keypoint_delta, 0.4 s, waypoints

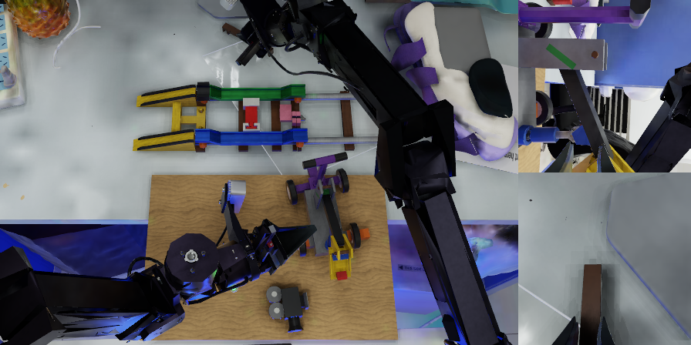R -20 830 606, -60 68 42, 57 0 82, 11. L 73 748 214, 88 16 44, 16 -99 5, 15. Camera 855, 1 93 37, 100 -1 0

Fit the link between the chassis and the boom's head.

R500481502500492513487491496 L502503493502513495493500512
